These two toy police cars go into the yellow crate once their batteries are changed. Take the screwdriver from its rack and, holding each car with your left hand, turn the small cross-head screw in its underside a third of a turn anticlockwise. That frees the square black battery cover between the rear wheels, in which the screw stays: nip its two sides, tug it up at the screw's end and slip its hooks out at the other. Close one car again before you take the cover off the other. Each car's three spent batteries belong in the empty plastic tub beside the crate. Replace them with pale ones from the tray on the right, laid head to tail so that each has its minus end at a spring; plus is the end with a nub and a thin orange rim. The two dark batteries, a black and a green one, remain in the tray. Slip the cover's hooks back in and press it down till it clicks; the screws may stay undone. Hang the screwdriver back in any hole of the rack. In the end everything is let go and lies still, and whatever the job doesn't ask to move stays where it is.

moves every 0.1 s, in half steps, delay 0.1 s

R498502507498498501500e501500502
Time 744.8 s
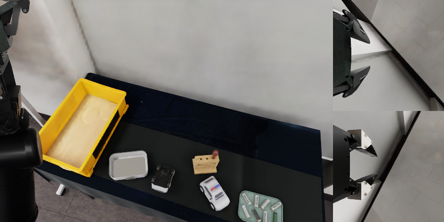C558 R590501301512407535574485434083e577645221 L432525339497414550591519538083e415649258

R494506525495494504500e503496503
R485514554489486506500e509492507
R472524582484478508500e512488511
R461538610476474509500e515484514
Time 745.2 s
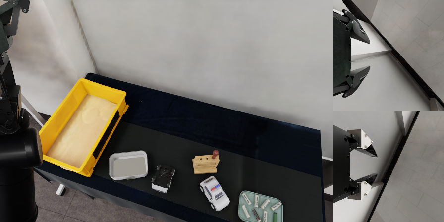C558 R588503308513409540579485441083e578644222 L432525339497414550591519538083e415649258

R442556635469470509500e521480516
R424578655463466509500e523476517
R404608670455466510500e526472518
R386642674447466506500e526470518
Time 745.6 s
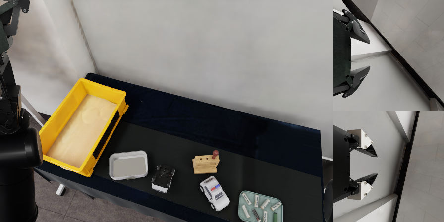C558 R576517336508422563591481464083e582641225 L432525339497414550591519538083e415649258

R366678671439466503500e528468518
R361720658432468499500e529466517
R360758633428470494500e531464515
R372794599425474491500e532462512
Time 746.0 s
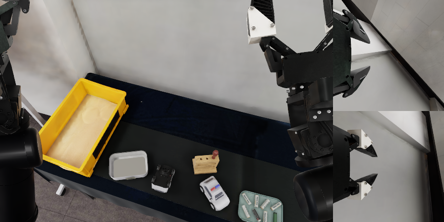C558 R550556369491458590597476498083e587635228 L432525339497414550591519538083e415649258

R392824560419478487500e531462510
R442698523452488490500e519476506
R463702496453492487500e518476504
R465772466435490485500e525468504
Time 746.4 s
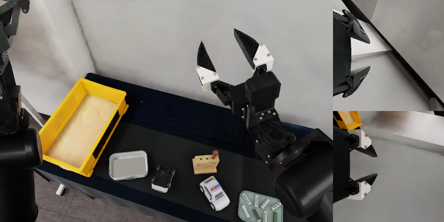C558 R531609379477502597594475523083e592629229 L432525339497414550591519538083e415649258

R480718467448492487500e517478500
R505702443452494485500e519478500
R516742403437494484500e523468500
R520694421452496485500e516480498
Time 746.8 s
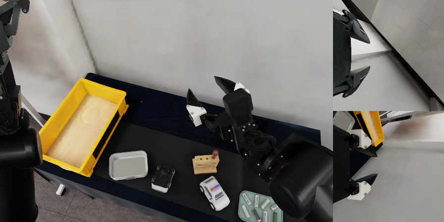C558 R526656368473542586590480538083e596624230 L432525339497414550591519538083e415649258

R542666409456498484500e516480497
R552686367443498484500e520472497
R575724318431498480500e523472494
R584678324440500481500e523474492
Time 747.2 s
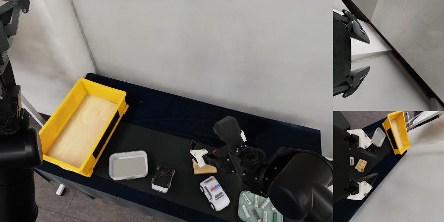C558 R533697343476575562587489548083e599620229 L432525339497414550591519538083e415649258

R583632339450502484500e519476493
R574598355457502486500e515478495
R563570380464502489500e511482496
R548544413474502492500e508488497
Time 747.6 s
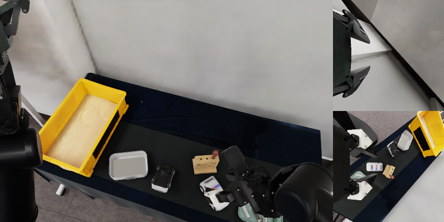C558 R546723311484594531587498550083e603616227 L432525339497414550591519538083e415649258

R531522451485502495500e506492498
R515508482e502496499
R508502497
R504500501
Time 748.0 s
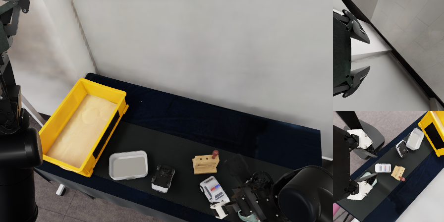C558 R550727301487597523587500549083e604614227 L432525339497414550591519538083e415649258

R504500501
R504500501
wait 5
R499514509e494506506
R498546530501502502500e476520521
R490582550e454536538
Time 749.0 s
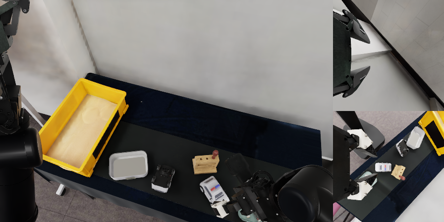C558 R552729304488597523587499549083e602615228 L432525339497414550591519538083e415649258

R487604547e440544545
R486600537e436542542
R488570519497498499500e452530528
R491532505e475516513
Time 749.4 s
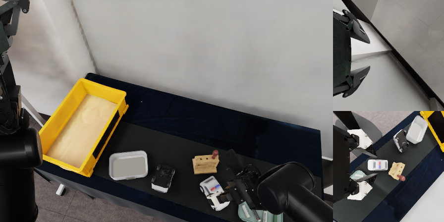C558 R551746313488596523587500548083e593622235 L432525339497414550591519538083e415649258

R490510501
R494502500
R494500500
R492500501
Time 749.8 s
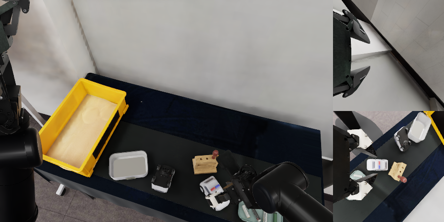C558 R551749313488597523587499549083e591623236 L432525339497414550591519538083e415649258

R492500501
R494498502
R496498501
hold
hold
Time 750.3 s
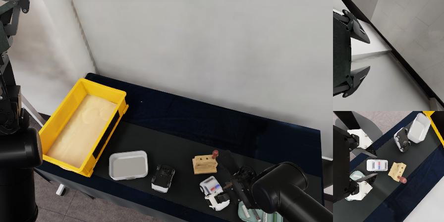C558 R550749313488597523587500549083e591623236 L432525339497414550591519538083e415649258

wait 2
R497512503
R496524508
R495532504
R497528499
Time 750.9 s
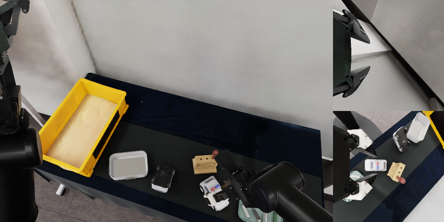C558 R549751315487596523587500549083e589624237 L432525339497414550591519538083e415649258

R498528501
R499530503
R499534503
R498534501
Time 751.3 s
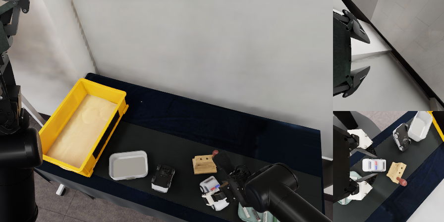C558 R548756316487596523587500549083e585626239 L432525339497414550591519538083e415649258

R499524498
R499522498
R500524500
R499518498498500501460
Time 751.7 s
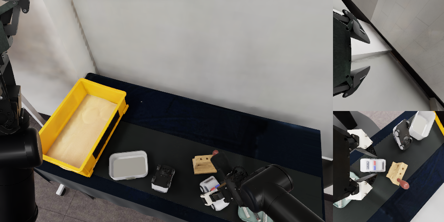C558 R548760317487596523587500549083e582628240 L432525339497414550591519538083e415649258

R502510495498500501460
R506504498499500498460
R503504497499500498460
R503504497499500498460
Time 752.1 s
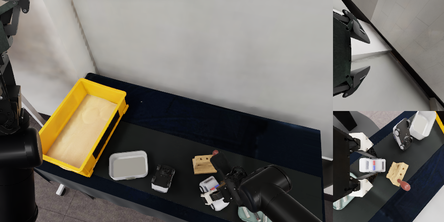C558 R547762317487596523587500549073e580629241 L432525339497414550591519538083e415649258

R503504497499500498460
R504492494
R504480492
R502470495
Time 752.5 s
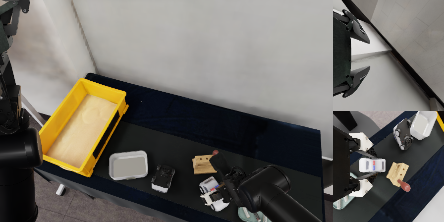C558 R547761316487597522587500549073e581629240 L432525339497414550591519538083e415649258

R504464505
R502472506
R503474503
R503470501
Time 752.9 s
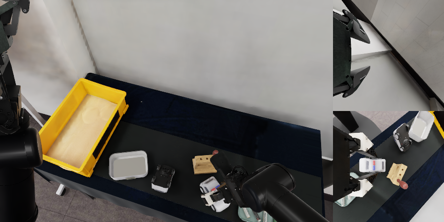C558 R547756315487597522587500549073e585627239 L432525339497414550591519538083e415649258

R503466501
R503464503
R503474503
R504486505
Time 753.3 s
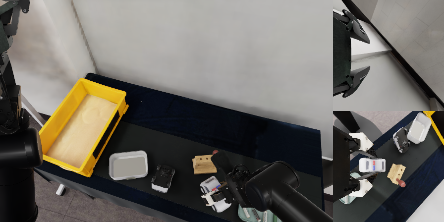C558 R547751314487597522587500549073e587625238 L432525339497414550591519538083e415649258

R504494505
R505496502
R505496502
R503498503
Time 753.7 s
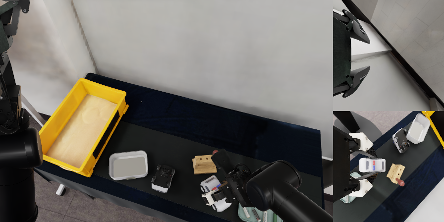C558 R547750315487597522587500549073e588624238 L432525339497414550591519538083e415649258

hold
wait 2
R483500493499502509490e506504492
R440498475496508531490e517514471
R394484453495516557490e532524442
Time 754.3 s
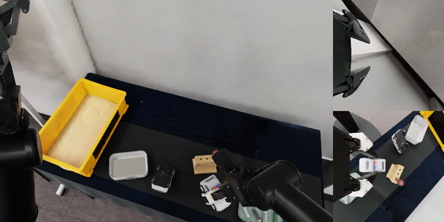C558 R544749315483596523588505548073e589625236 L432525339497414550591519538083e415649258

R376458444495522576490e544530414
R392422458500524583490e547528398
R430390476507524578490e545520395
R468378488511522566490e541510400
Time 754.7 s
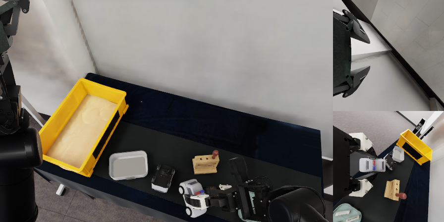C558 R521735308439575528578550536073e597629222 L432525339497414550591519538083e415649258

R495392493512516551490e532502418
R506430494509510531490e519498446
R504474492502504512490e508500474
R497494492
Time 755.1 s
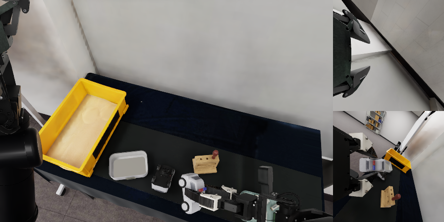C558 R519717308424551539564569534073e602630208 L432525339497414550591519538083e415649258

R494498496
R492498496
R494498496
R494498496
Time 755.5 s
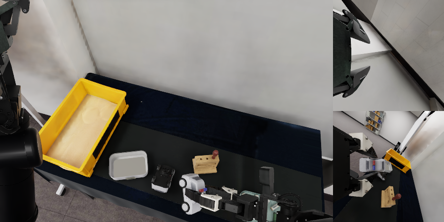C558 R519717308423551539563570533073e602630208 L432525339497414550591519538083e415649258

R495498498
hold
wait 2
R467480510503504514490e490514495
R401426531510512547490e460550489
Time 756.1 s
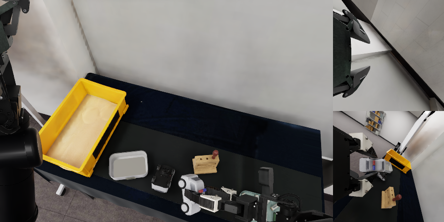C558 R518716308422549539562571534073e601632207 L432525339497414550591519538083e415649258

R358368553517524583490e422586479
R381348559519536600490e395602463
R452380549514544588490e392590454
R499438528508536557490e421558458
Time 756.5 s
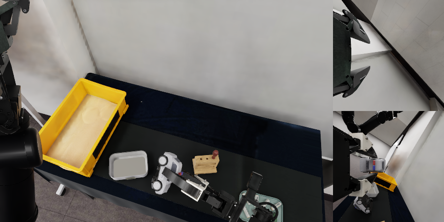C558 R497687320418496558523590538073e588644204 L432525339497414550591519538083e415649258

R506488506500516523490e462526477
R504504501498504505490
R503500503
hold
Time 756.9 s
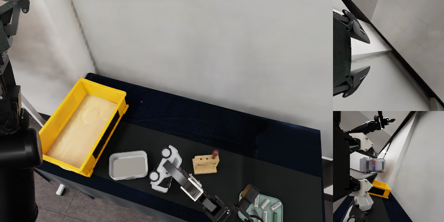C558 R497682322427482566511592537073e580651199 L432525339497414550591519538083e415650258

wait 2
L504508505498502501500e499502496
L516528520490510501500e495504487
L532558542480520505500e491508474
L548590557472528506500e486512460
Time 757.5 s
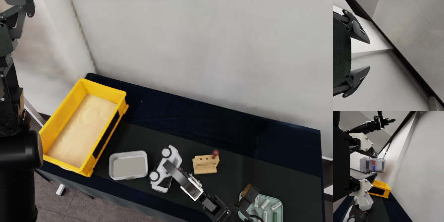C558 R497682322427482566511592537073e580651199 L434529341501416554592521532083e415650256

L561622563464536506500e482514449
L572650559455544505500e479514435
L576670547452548502500e474512428
L578684527451550498500e472508421
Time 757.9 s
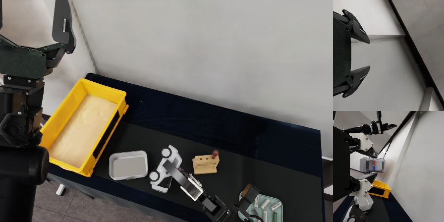C558 R497682322427482566511592537073e580651199 L447554353522433571596528497083e411653245

L577696507447554495500e470502415
L570698481445556490500e468496411
L555688459448552485500e468490410
L544674440450548480500e470482409
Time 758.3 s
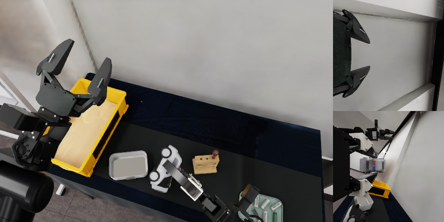C558 R497682322427482566511592537073e580651199 L463593352549459577587513452083e405653228

L531656427451544475500e471476413
L516636420453540470500e470472417
L501612419457534469500e472468423
L491594422462526471500e475464430
